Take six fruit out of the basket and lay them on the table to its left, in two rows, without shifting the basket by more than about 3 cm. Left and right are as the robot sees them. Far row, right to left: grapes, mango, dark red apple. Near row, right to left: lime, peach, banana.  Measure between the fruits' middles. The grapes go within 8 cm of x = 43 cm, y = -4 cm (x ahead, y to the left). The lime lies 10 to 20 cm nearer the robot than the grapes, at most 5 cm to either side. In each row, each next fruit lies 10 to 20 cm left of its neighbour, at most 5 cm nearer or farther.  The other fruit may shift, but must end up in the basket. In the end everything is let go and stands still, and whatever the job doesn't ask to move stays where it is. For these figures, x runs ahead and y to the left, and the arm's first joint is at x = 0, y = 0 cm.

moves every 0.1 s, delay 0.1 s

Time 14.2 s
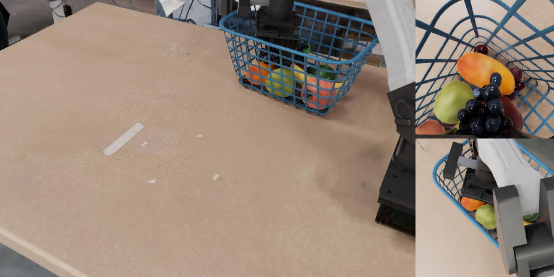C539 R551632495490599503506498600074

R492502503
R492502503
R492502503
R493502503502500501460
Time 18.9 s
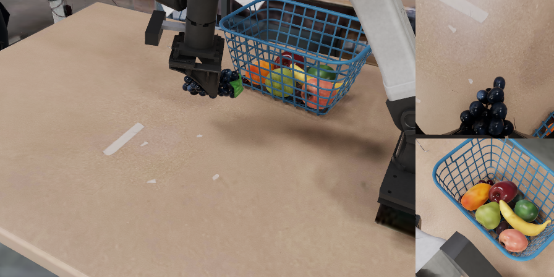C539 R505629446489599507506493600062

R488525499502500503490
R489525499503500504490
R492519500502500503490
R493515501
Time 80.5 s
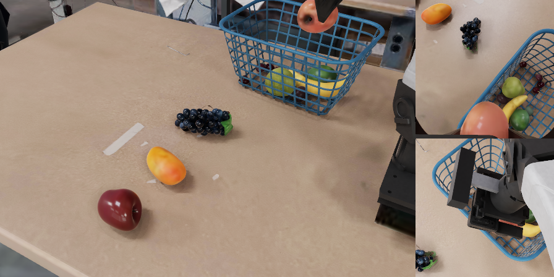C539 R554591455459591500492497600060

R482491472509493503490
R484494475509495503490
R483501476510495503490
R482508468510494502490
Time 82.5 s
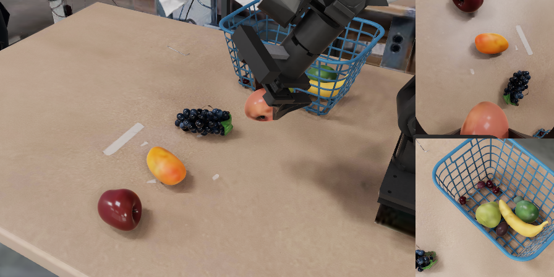C539 R527615411447584515457459580060

R488518485506500501490
R487516489507502503490
R483516488508502504490
R481523482509500504490
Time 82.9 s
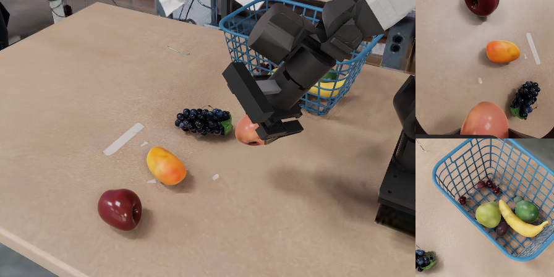C539 R523623404447583517453454575060

R486518486506500503490
R486517490506501504490
R483515491506501506490
R483518489506501505490
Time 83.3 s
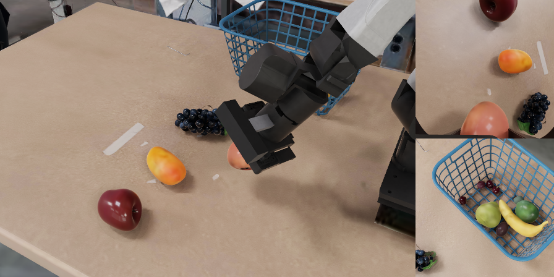C539 R519632398446582520450449570060

R489513490504500503490
R490509495504502504490
R490506497503502504490
R492509497503501503490
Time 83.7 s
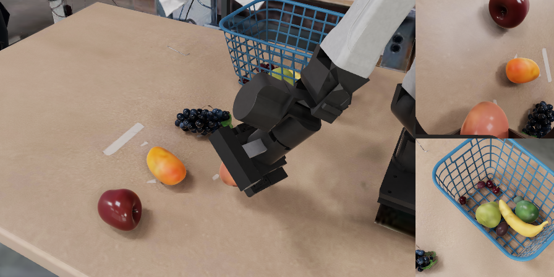C539 R516638394444580521449446567060

R495510497503501501490
R496507498503501501490
R497503499
R498502500
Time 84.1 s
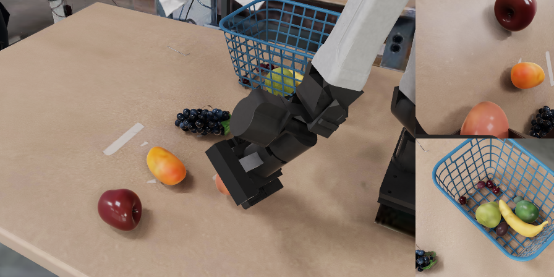C539 R515641393444579522449445566060

R498504501
R500507500
R502508500
R502505500
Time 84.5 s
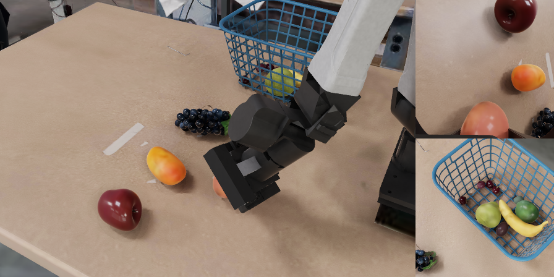C539 R514643393443579523449444566060

hold
hold
R501499501
R502499501
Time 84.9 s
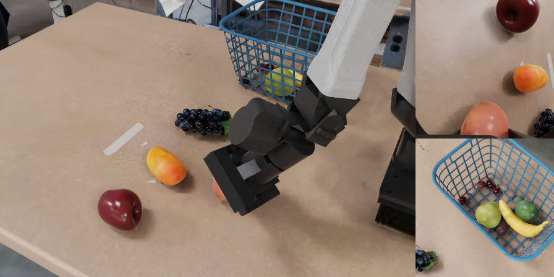C539 R514644393442578523450444566060

R502500501
R502500501501501499515
R502500501501500499515
R502500501500500499514
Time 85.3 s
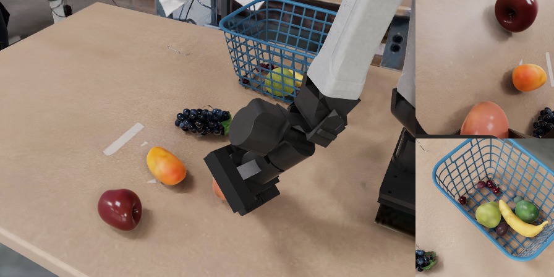C539 R514644393442578524451443566066

hold
hold
hold
hold
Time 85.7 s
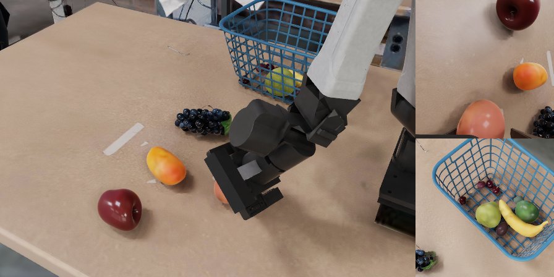C539 R515644393443579524450443566074

hold
hold
hold
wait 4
R511487499499501500500
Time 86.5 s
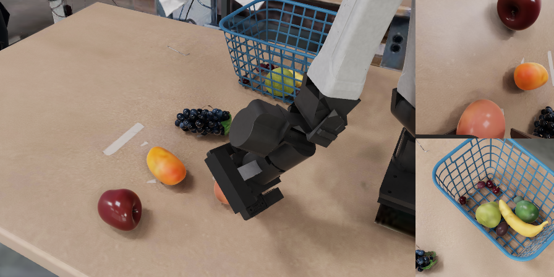C539 R515644393443579524450444566074

R522475498498502499500
R538462507495505498471
R551461515493508494471
R561466529491510489484
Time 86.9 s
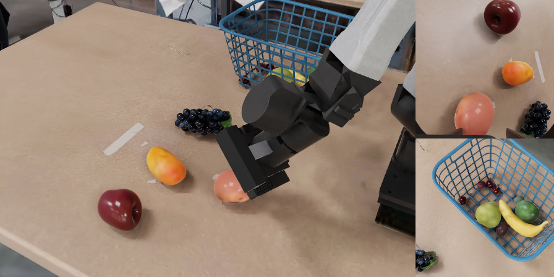C539 R519630393438576521456444570040

R566473539490512484505
R565477545489512480500
R558475543488509480500
R549471542487507482500
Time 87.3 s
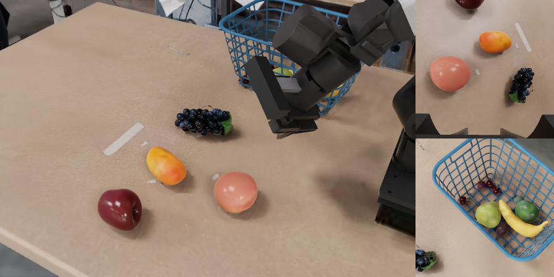C539 R533619408446581524467454582045

R544471540486505485500
R537477532487503487500
R531483525487501488500
R526488521488499490500
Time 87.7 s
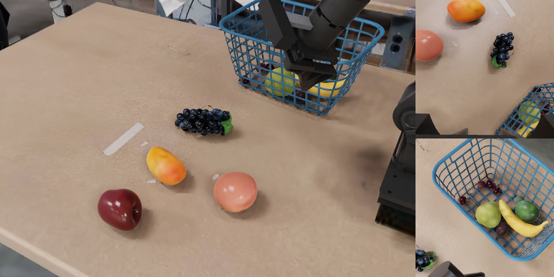C539 R545607425459588524478465591045

R519492513490498492500
R518491518492501493500
R517489522492502494500
R520486530492505494500
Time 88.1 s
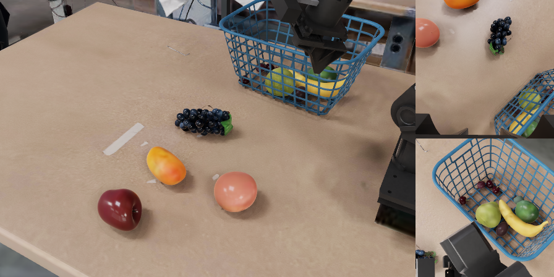C539 R551602432466592517479475595045

R516489526494504495500
R516491525495504495500
R518494526493505494500
R522493533493508493500
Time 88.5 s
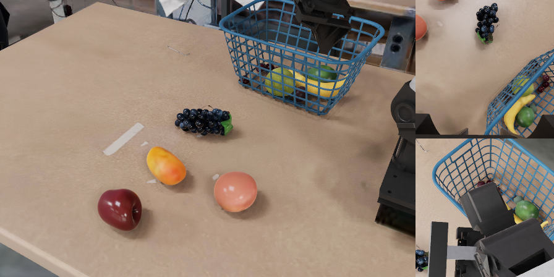C539 R556598442471595514486481597045

R518494529495506494500
R518498528496506494500
R521502529495508493500
R526505536495511491500
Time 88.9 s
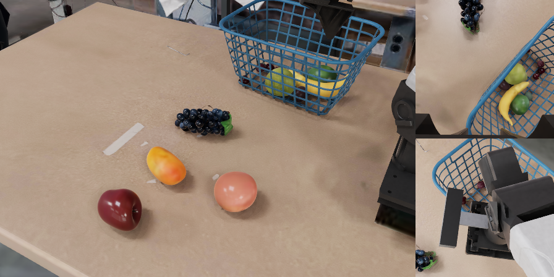C539 R561596452476596512495486599045

R521505531496509493500
R521512528497508492500
R523518527498509492500
R526524532498511491500
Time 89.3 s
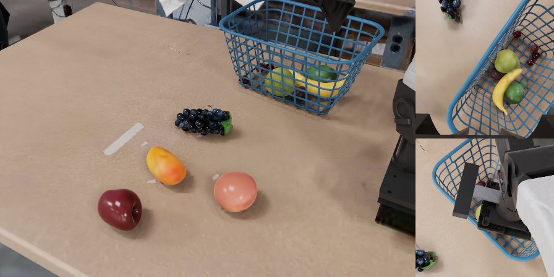C539 R567598462483598510505491599045

R522521529499510493500
R518525528502509493500
R516530525505509493500
R516537524505509493500
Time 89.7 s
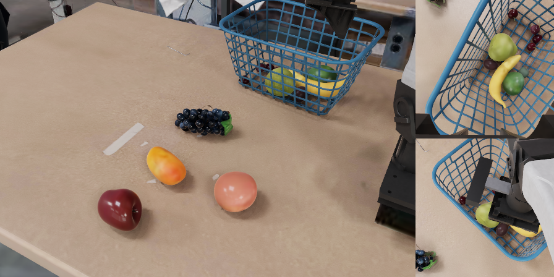C539 R572604467489599509512492599045

R516537519503509493500
R514536514503507494500
R510531512504506495500
R508528509504505495500
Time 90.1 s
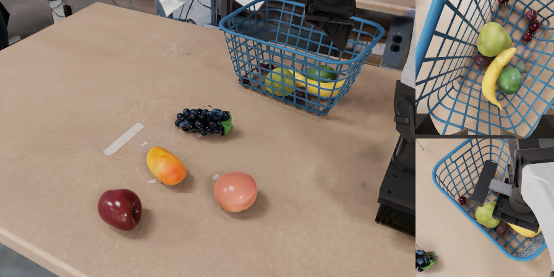C539 R575613471495599512518489598045

R507526508503504496500
R506524508502504496500
R505521506502503496500
R505520505502503496500
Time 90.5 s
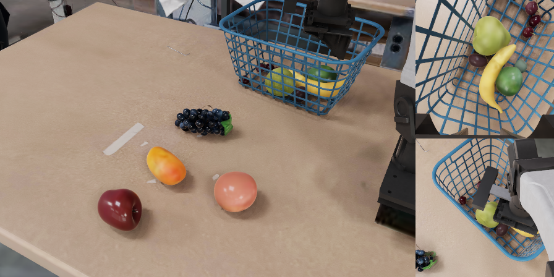C539 R576619472497599515520486597045

R505519504501502497500
R505519503500502497500
R504519503500502497500
R504516502500502497500
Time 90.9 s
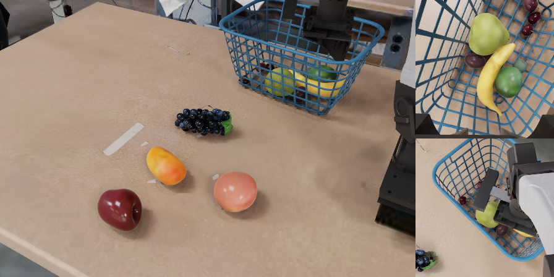C539 R576622473498599516521485596045

R504514501500502497500
R504511501500502497500
R504511501
R504510500
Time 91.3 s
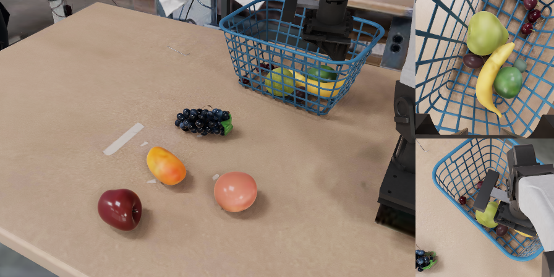C539 R577623473499599517522484596045

R504510500
R503509499
R502506499
R501502500
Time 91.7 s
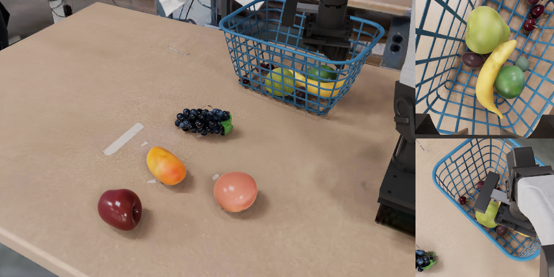C539 R578625473501599516523484596045

hold
hold
hold
hold
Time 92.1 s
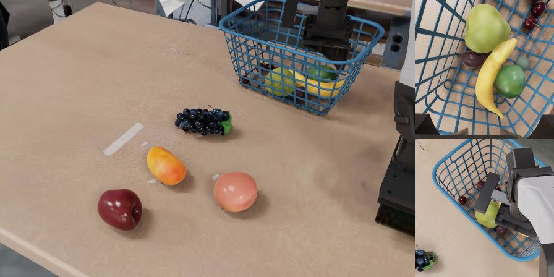C539 R578626473502599516523484596045

R499508502499499501500
R499517504498499502500
R499529506496499503500
R498534506496499504500
R499526506498499504500
R499520507500499503500
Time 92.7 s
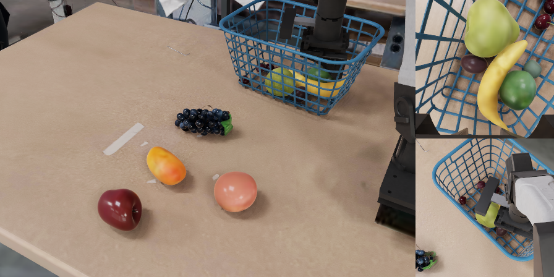C539 R577634473501599511523489597045

R498517508501498503500
R498517507501498502500
R499514504
R500512503
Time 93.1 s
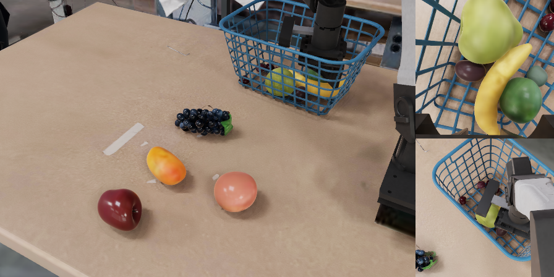C539 R577640475500599512523489597045

R500510503
R500511503
R500511502
R500509501
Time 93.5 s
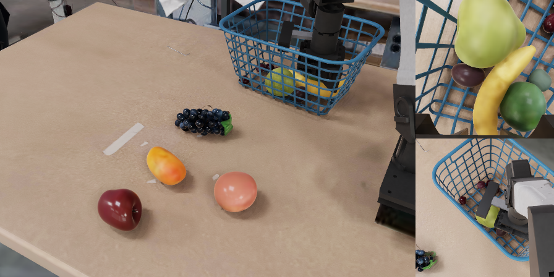C539 R577643476500599512523488597045

R500508501
R500509501
R500507501
R501506500
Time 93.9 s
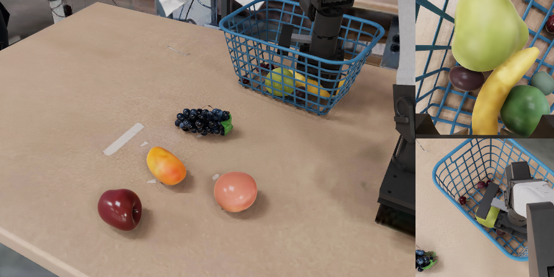C539 R577645476500599513523488596045

R501503500
R501502500
R501502499
R501502499
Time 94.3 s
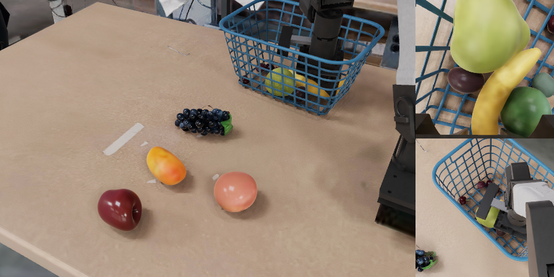C539 R577646476500599513523488597045

R501502499
R500501499500500501460
R499501499500500501460
R499501500500500501467
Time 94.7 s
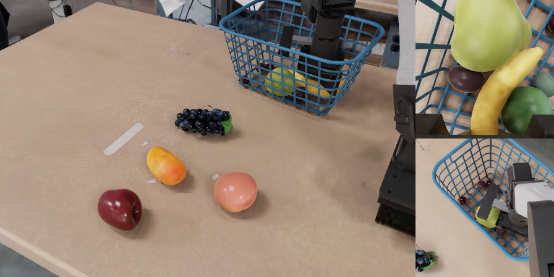C539 R577646476499599512523488597032

R500500500500500500470
R500500500500500500470
R500500500500500500470
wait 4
R500489500
R500479499500501501490
R498459499499503502490
R496439501499504504490
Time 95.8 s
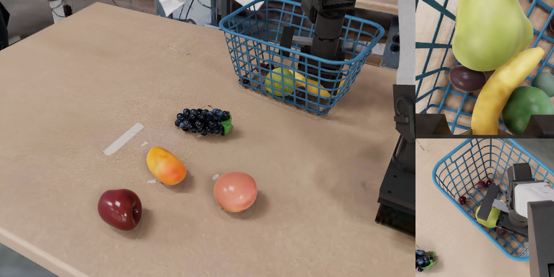C539 R577646475499599511523490597030

R491419504500506506490
R488411502501508507490
R485414486499508508490
R483421470495507507490
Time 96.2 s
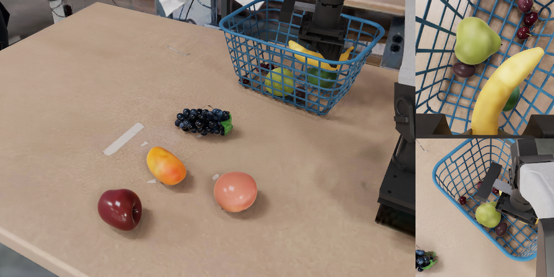C539 R575625479494599513527489596030

R478430454493505507490
R473435447493504507490
R470447446494503506490
R471456449495502505490
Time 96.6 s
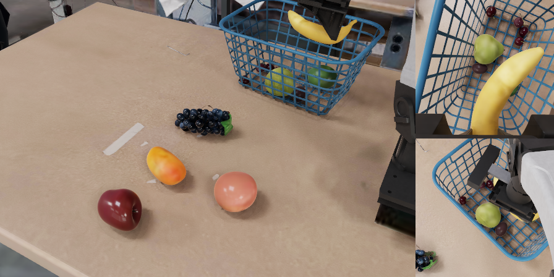C539 R569606470488599510532494595030

R475464453496503504490
R483474466497503503490
R483479465498503503490
R482483461498503503490
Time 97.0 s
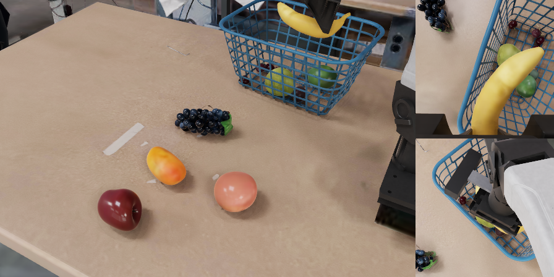C539 R562598458484599506532499595030

R478485455498502503490
R482486462498502502490
R483490463499503502490
R483494463499503502490
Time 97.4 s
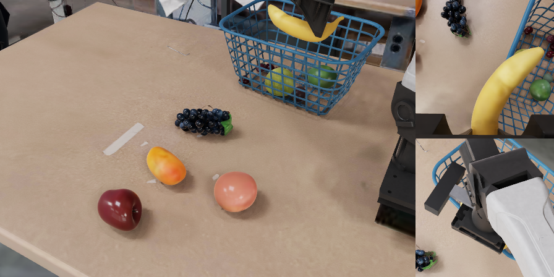C539 R555595447482598504531501595030

R481497457498503502490
R483495468500503502490
R482497470500503503490
R481500468500504503490
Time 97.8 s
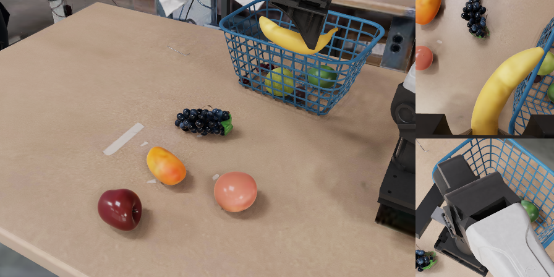C539 R550596436483598501530504595030

R478503463500503503490
R482500470501503503490
R482500473502504503490
R480502472502504504490
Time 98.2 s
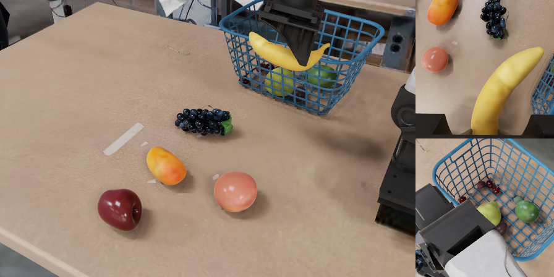C539 R545599425482598498529507595030

R478506467501503503490
R482503473501503503490
R482504475501504503490
R480506474502504504490
